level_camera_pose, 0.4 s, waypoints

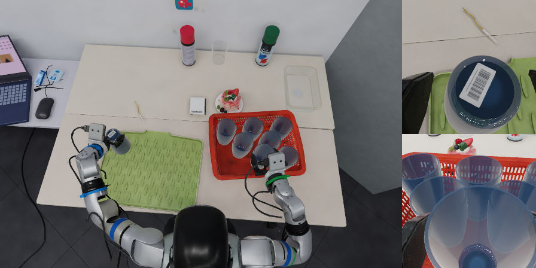R 224 850 291, -20 35 91, 98 2 21, 76. L -331 890 380, 21 57 79, 98 -8 -20, 81. Camera 1015, 0 92 39, 100 0 0
R556712323480535591598502521076 L417723345521557579598492480081

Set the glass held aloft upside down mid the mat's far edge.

R563690324465519592591531528060 L422710351532543584590459487082
